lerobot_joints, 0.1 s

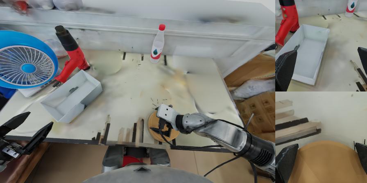R joints -11 -68 39 -37 39 30 17, 189 -84 53, 27 64 -72, 92 -40 -1, 82. L joints 16 19 75 -38 -19 45 -84, 165 286 184, 90 -36 -25, -37 -93 2, 82. Camera 101 12 473, 47 -5 -88, -3 -100 4
{"right_j1.pos": -11.2, "right_j2.pos": -67.9, "right_j3.pos": 38.5, "right_j4.pos": -36.6, "right_j5.pos": 39.4, "right_j6.pos": 29.9, "right_j7.pos": 16.9, "right_grip.pos": 100, "left_j1.pos": 16.0, "left_j2.pos": 19.4, "left_j3.pos": 74.7, "left_j4.pos": -37.7, "left_j5.pos": -19.2, "left_j6.pos": 45.3, "left_j7.pos": -84.4, "left_grip.pos": 100}

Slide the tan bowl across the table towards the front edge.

{"right_j1.pos": -7.7, "right_j2.pos": -72.2, "right_j3.pos": 37.7, "right_j4.pos": -32.7, "right_j5.pos": 38.0, "right_j6.pos": 25.6, "right_j7.pos": 19.7, "right_grip.pos": 100, "left_j1.pos": 16.0, "left_j2.pos": 19.4, "left_j3.pos": 74.7, "left_j4.pos": -37.7, "left_j5.pos": -19.2, "left_j6.pos": 45.3, "left_j7.pos": -84.4, "left_grip.pos": 100}
